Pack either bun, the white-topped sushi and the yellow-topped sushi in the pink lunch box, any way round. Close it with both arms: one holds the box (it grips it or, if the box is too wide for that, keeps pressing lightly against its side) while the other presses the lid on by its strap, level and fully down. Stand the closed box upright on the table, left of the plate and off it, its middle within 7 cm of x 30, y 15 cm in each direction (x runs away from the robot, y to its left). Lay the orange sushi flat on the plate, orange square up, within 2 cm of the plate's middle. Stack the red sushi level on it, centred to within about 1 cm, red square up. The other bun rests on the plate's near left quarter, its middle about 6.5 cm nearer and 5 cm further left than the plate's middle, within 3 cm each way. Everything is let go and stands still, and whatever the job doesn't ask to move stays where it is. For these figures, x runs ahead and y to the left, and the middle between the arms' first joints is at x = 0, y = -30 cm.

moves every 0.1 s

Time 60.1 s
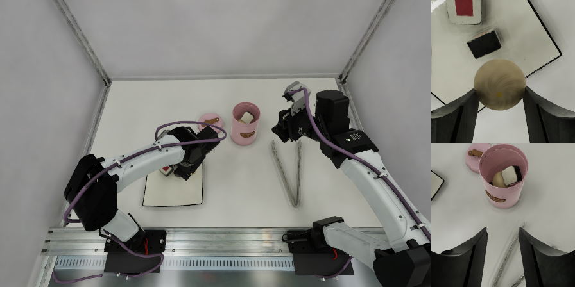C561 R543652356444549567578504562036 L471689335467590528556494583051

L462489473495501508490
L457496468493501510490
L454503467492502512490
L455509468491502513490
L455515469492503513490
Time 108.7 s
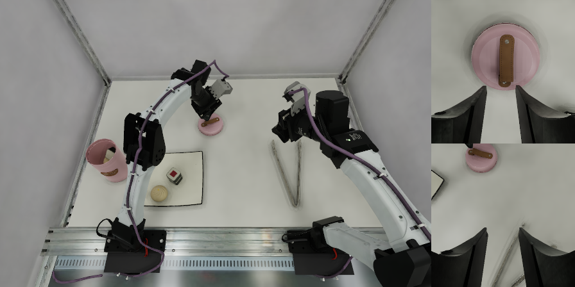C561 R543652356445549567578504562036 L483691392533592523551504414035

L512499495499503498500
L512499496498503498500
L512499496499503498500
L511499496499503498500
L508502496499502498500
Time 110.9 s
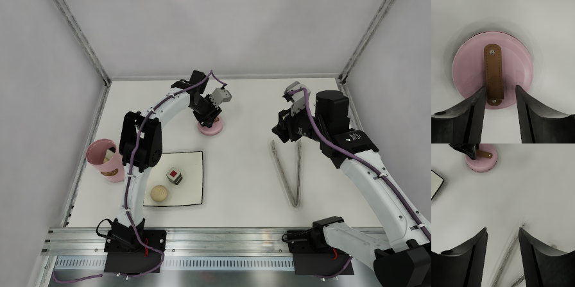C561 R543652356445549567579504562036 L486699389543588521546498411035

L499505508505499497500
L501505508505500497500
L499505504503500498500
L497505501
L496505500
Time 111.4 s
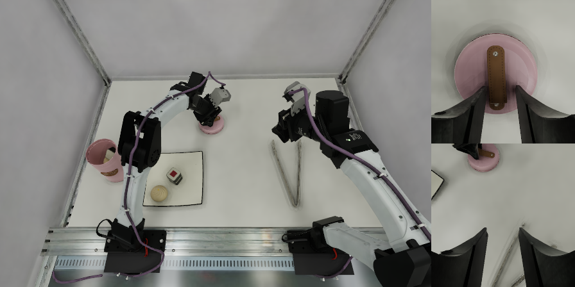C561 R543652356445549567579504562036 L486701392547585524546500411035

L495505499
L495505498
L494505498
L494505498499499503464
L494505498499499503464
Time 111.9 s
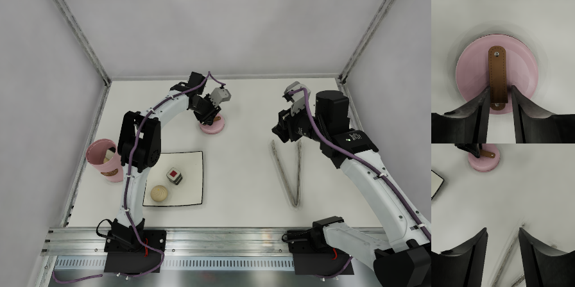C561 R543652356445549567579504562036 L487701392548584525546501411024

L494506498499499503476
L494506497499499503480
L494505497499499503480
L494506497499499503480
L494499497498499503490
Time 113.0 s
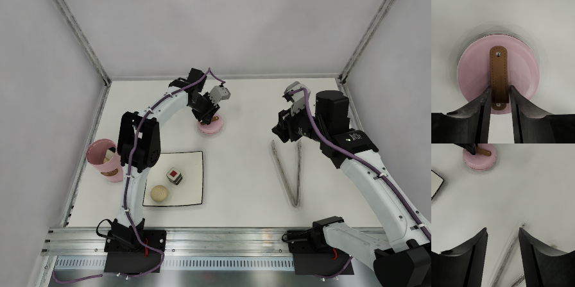C561 R543652356445549567579504562036 L485697390544587522546499411021

L502470504503500499490
L503474505504500498490
L504473507505500497490
L504474509506500497490
L505474509506500497490
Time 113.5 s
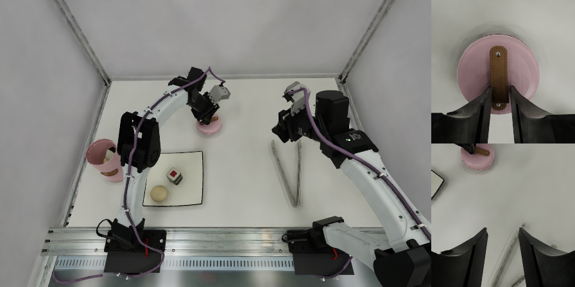C561 R543652356445549567579504562036 L484695389543588521547498412021

L504475509506500497490
L503480506505500497490
L502486502503500498490
L501489500
L501490500
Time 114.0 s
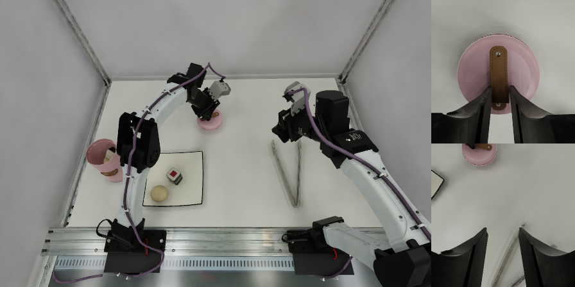C561 R543652356445549567579504562036 L485691391545586524547501412021

L501493500
L501497500
hold
L501503500
L501503500
L501503500
L501503500
L501503500
L500503500
L501503500
L500503500
L494500496499498500490
L488497492499496500490
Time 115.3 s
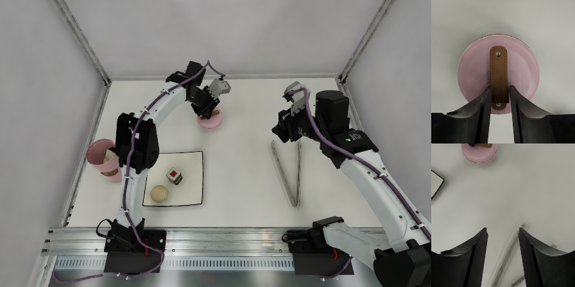C561 R543652356445549567579504562036 L485689391546585525546502411021

R494501498500499501540 L477491485499493500490
R488503496501498501540 L467483479499490500490
R484504495501498502540 L464476480500488499490
R473507492502496503513 L463472482502487499490
R465508490503495505508 L463476482502487499490
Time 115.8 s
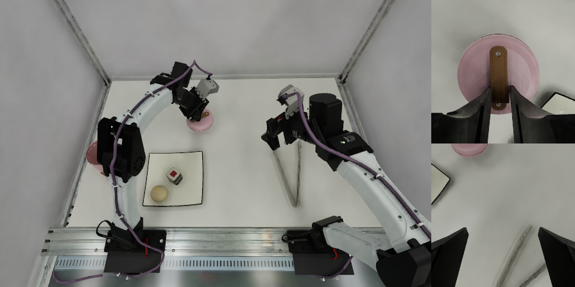C561 R538654354441549565576504565086 L475682384544585529555500417021

R458508488504495506500 L462483478500487500490
R469504493504497506500 L472492484499490501490
R470502495505498506500 L472492484499490501490
R468501496506499507500 L470492483498489501490
R461504493506497508500 L464493477497488502490
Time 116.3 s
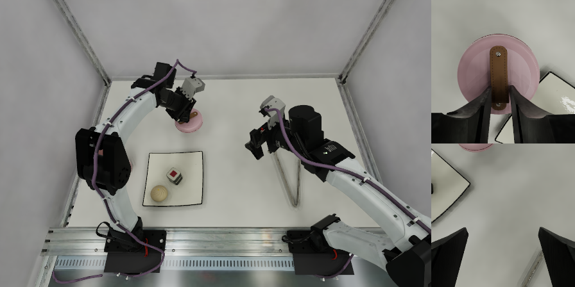C561 R524658348434544561570505572086 L465676378542584534564499423021

R465504493504497507500 L468492481498489502490
R467504496504498507500 L468491479498489502490
R465505497504498507500 L468493477497489502490
R459509494505497507500 L463495472495488502490
R465508494504497506500 L467498476495489503490
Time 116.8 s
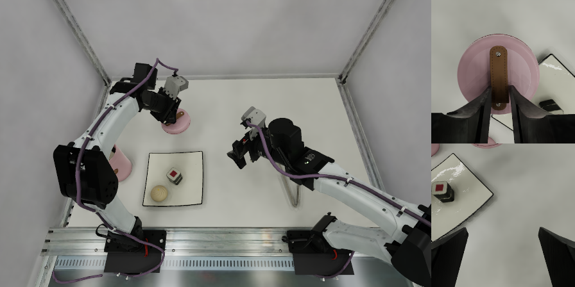C561 R509661343426538556563506578086 L454668371539583540573499431021

R465507495504497506500 L467496476495489502490
R464504496504498507500 L468496475495489502490
R458506493505497508500 L463497471494488502490
R465507493504497507500 L469499475494489502490
R466507493504497507500 L470497474494490502490
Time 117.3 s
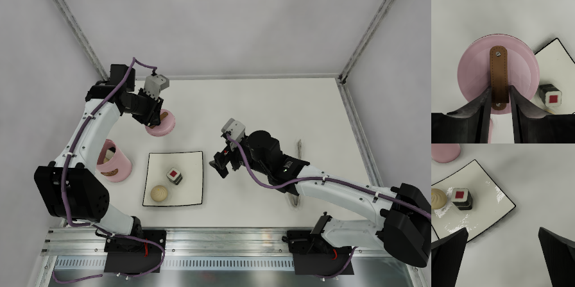C561 R495665339420532551556506583086 L443662365535582545580499440021

R465503495504497508500 L470498474494490501490
R458504493505496509500 L465498471493488501490
R464504492504497507500 L470500475493490501490
R464502492504497508500 L472500473493491500490
R463498494505497509500 L473501473493492500490
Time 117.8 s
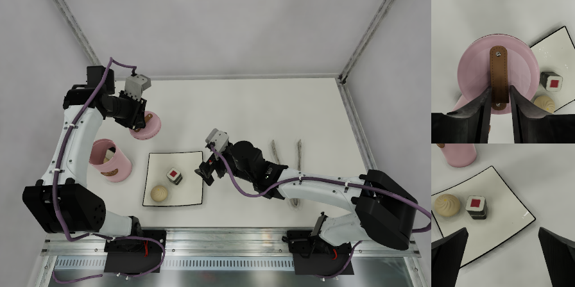C561 R482670335416527547550505586086 L432657358529583548587498451021

R456498492505496510500 L468499472493490500490
R462497494504496509500 L474499476495492500490
R460492494505496510500 L475500475495493500490
R459487495506496512500 L474501475496494499490
R452488493506495512500 L469502473496493499490
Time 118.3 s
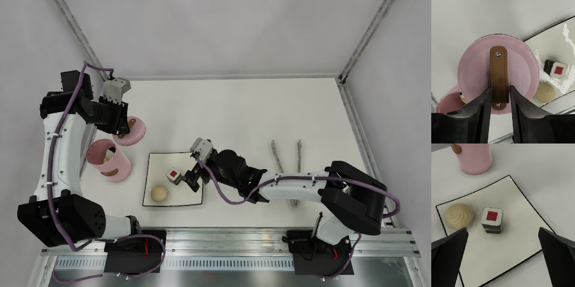C561 R469674331412521542544505590086 L421653351523584550593496464021

R460492493505496510500 L475504477496495499490
R460494494505496509500 L476507476495495499490
R459493498505497509500 L475511475495495498490
R452493499505497509500 L468514472495493498490
R462493499504497508500 L475514476495495499490
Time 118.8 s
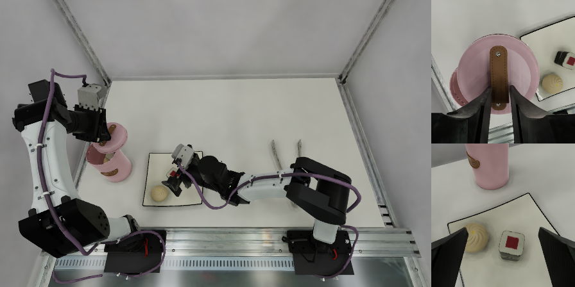C561 R453677328408515536537505593086 L408652343516584552597496476021

R463496500504498506500 L479515476495496498490
R462496504504498506500 L480516477495497498490
R453496506504498506500 L474518474495495497490
R464498504504498505500 L479517478495496497490
R465502504503498503500 L488515483495499497490
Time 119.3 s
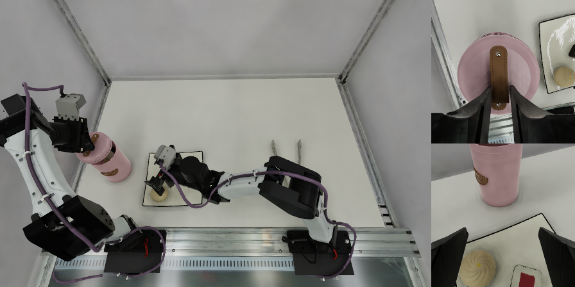C561 R439679329406510534535505594086 L397653336511584553599496486021

R464502507503499502500 L495514487496501497490
R455500512503499503500 L495514488496500496490
R465503508 L495514489496500496490
R469510507 L499514491496500496490
R472513506501499497500 L504514494496502496490
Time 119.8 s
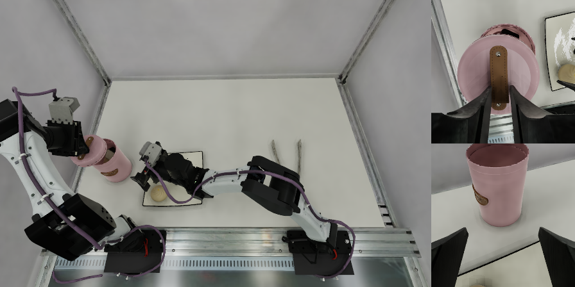C561 R426678333406505534534505594086 L394654333510584553599496488021

R469510507 L505514495495502496490
R473511506 L505513495496502496490
R478513504500499497500 L505513495496502496490
R483511502500499497500 L504512496496501497490
R486509501500499497500 L502508497497501498490
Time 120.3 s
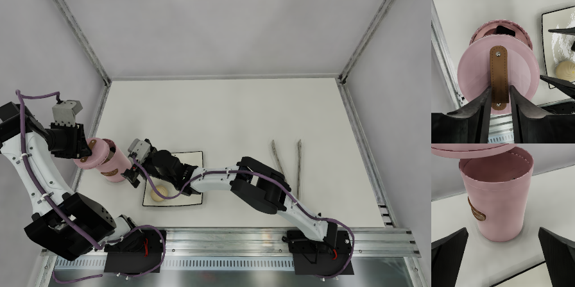C561 R417680337406505534534505594086 L396656332513585551599494486021

R488508500 L500504499
R488507500 L499502500
R488508500 L499502501
R488509500
R488510500
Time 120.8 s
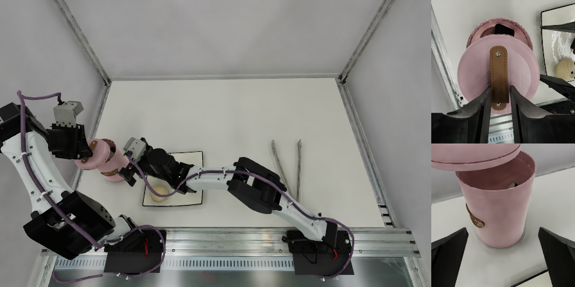C561 R414680338406505534534505594086 L396657332514586550599493486021

R491509499
R494507498
R496506497
R497505497
R496504497
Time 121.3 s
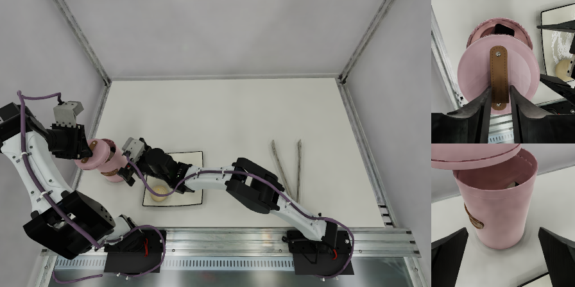C561 R413681338406506534534505594086 L396657332514586550599493486021

R496504497
R497504497
R498504497
R499503498
hold
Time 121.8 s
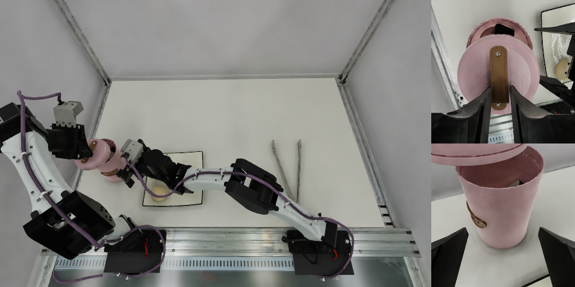C561 R412683337406507533533504594086 L396657332514586550599493486021

hold
hold
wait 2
R495497501 L497499505499499497490
R490496502 L495499510498499494490
R485496503 L492499516496499490490
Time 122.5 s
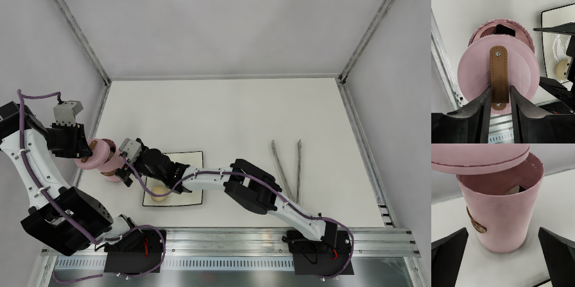C561 R410682338406506533533504594086 L395657333515586549599491486021

R484499503 L491497520496499487490
R486503502 L493495518497499486490
R488506502 L496494515497499486490
R490508502499500497500 L501494507498499490490
R491507502 L504493502500499493490
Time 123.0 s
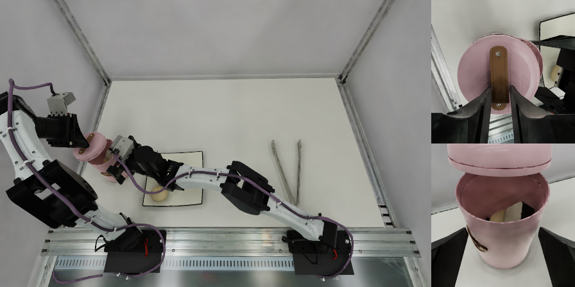C561 R404680340406505533533504594086 L390658341526586544597477487021

R495506501 L506493498500499495490
R498506500 L506493498501499497490
R500506499 L504493498
R500505499 L504493499
R500503499 L503497499
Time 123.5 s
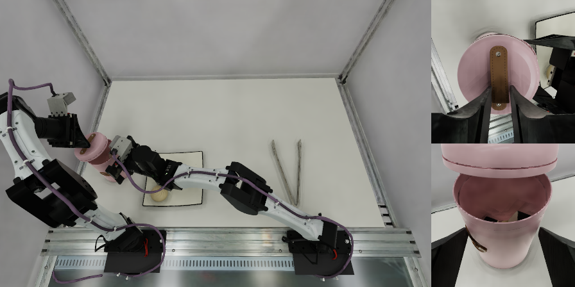C561 R403681340406507533533504594086 L391658340528586543596475488021

R500502499 L502503499
L502508499
L502513499
L506512497
L509507496
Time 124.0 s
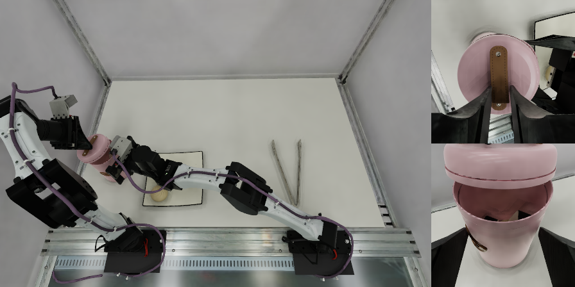C561 R403681340406507533533504594086 L391661340529585543596473489021

L512502496
L515500495
L514503496502501503490
L514506497502502505490
L512510499503502509490
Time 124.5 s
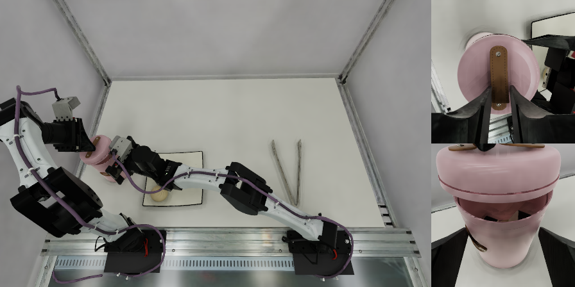C561 R403681340406507533533504594086 L395660339527585546596476489021

L509512498504501513490
L506513497504500516490
L506512497504500516490
R500501501500500500494 L505513498503500515490
R499500501500500500494 L504514498502500514490
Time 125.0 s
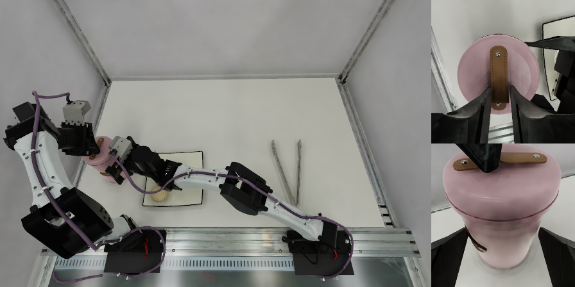C561 R403681340406507533533504594086 L397663338514584552599492486021

R499500501500500500493 L503516498500499510490
L501517499498499506490
R500501501500500500504 L501515499497499503490
R500500500500500500490 L500516499496499501490
L501518499495500501490
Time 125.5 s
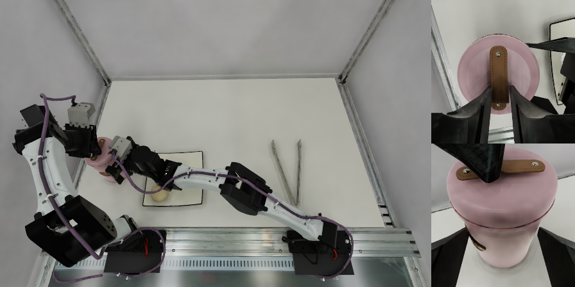C561 R403681340406507533533504594084 L397665338507584554599500487021

L501517498495500501490
R500500500500500500494 L501517498495500501490
R500500500500500500495 L502515498496500501490
R500500500500500500495 L502515498496500501490
R500500500500500500505 L502514498496501501490
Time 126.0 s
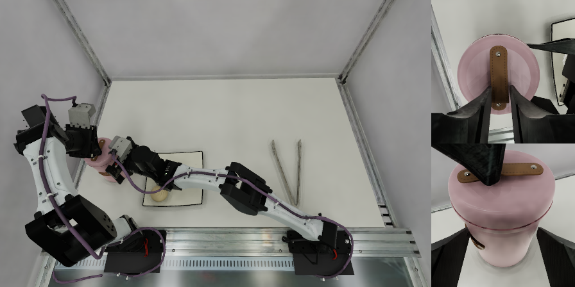C561 R403681340406507533533504594082 L397666338507584553599500487021

L502513498496501501490
L502511498496501500490
L502509497497500500490
L502509497497500499490
L502509497497500499490
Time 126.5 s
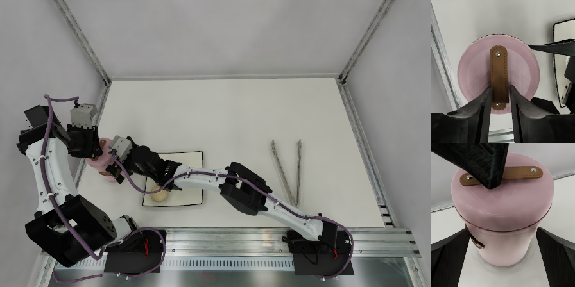C561 R403681340406507533534503594081 L397667338506585553599501487021

L502509496496500499490
L502509496496500499490
L502508496496500499490
L502508496496500499490
L502508496496500499490
L502508496496500499490
L502508496497500499490
L501505498498500499520
L500502500500500500520
L500501500500500500519
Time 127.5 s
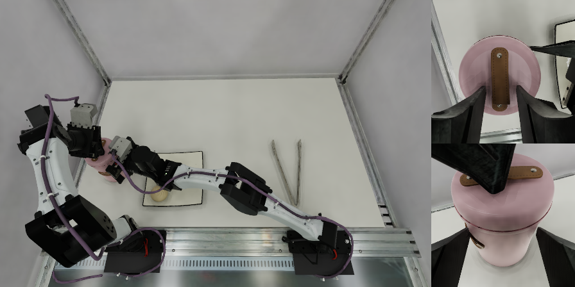C561 R403681340406507533534503594081 L397667339505584553599502487038

L501502499
R506498498500500500514 L501502498
R511495496500500500506 L501502498
R520491493500500500506 L501495498
R526477491 L501489498
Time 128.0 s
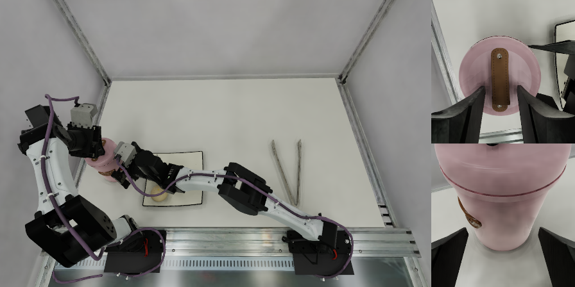C561 R407693338407517533534503594086 L397667339505584553599502487039

R530445490502501506500 L501480498
R519424494504501511500 L501480498
R509422498505501514500 L498480500
R513428496504501512500 L496473503503500502500
R527442491501501506500 L495465504504500502500
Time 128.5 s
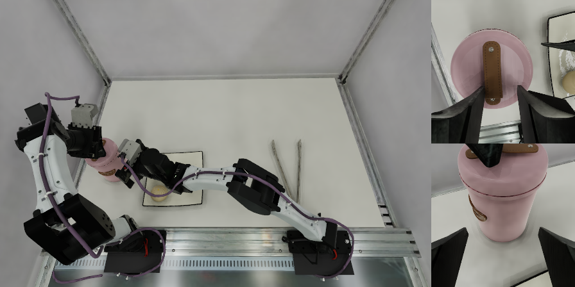C561 R413682336407514533534503594086 L399665337508587549599498487039

R539447486500502501500 L494456506505500503500
R544436484500503501500 L495453506505500503500
R532437489501503504500 L496464503504500502500
R535442489500504503500 L497466502503500502500
R539460488499504500500 L498471501
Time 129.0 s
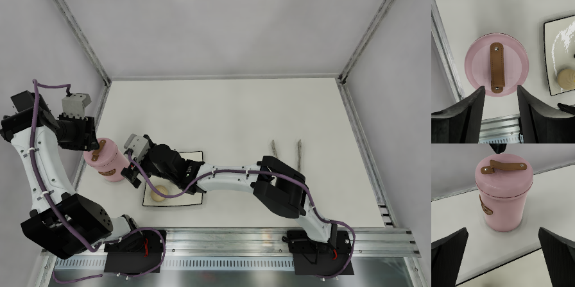C561 R425667331407514534534503594086 L398655338508586550599499487039

R549478486497505496500 L497470502503500502500
R549479485497505496500 L497470502504500502500
R549475485498505498500 L497476502504500502500
R550474485498505499500 L497481502504500502500
R552477485498505499500 L497484502504500502500
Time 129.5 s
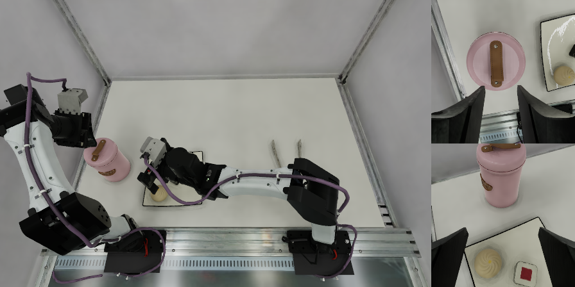C561 R441663325409521536537502593086 L398651338508587549599498487039

R540482490498505499500 L497485503505500503500
R540483489498505499500 L496484504505500503500
R542486488498505498500 L495484505506500503500
R551492485497505496500 L496485504505500503500
R541489489498504498500 L497490503504500502500
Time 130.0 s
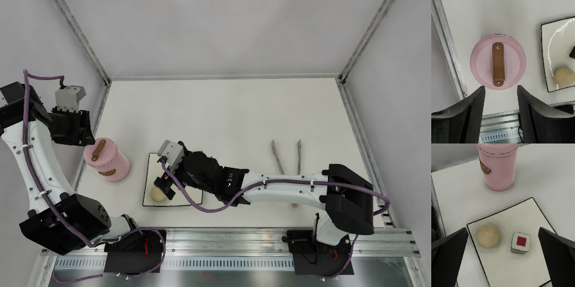C561 R456660320411525538540503592086 L398648339507586551599500487039

R541486489498505499500 L498495501
R543489489498505498500 L499498500
R551496486497505495500 L500498501
R542495489498504496500 L500498501
R539493490498505497500 L500498501
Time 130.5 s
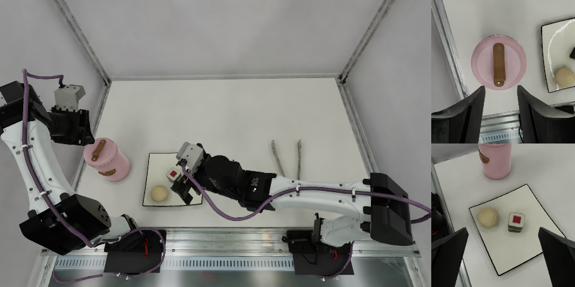C561 R469654316412527539542503591086 L398648339506585552599500487039

R536497491498505497500 L500498501
R537504491497505495500 L499498500
R535504492497504496500 L499498500
R530501495498504497500 L499498500
R525503496498504497500
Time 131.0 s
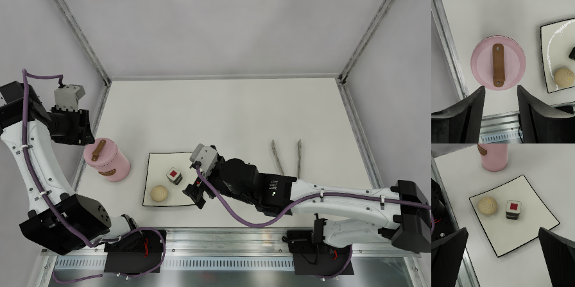C561 R478652312414530541543503590086 L398648339507585552599500487039

R522504496498504497500
R520505496498504497500
R520505497499503498500
R520504498499503498500
R519503498499503499500
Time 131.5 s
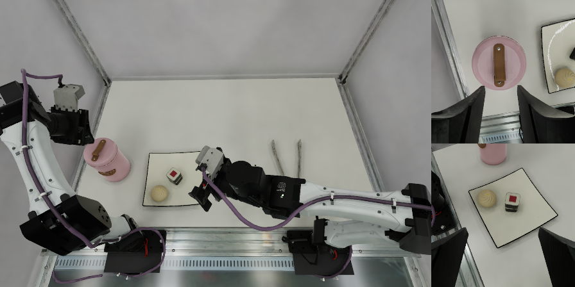C561 R482652311415533541544503590086 L398647339506585553599501487039

R517502498499503499500
R514503499499503499500
R512504500499503499500
R510505501499503499500
R509504501499503500500
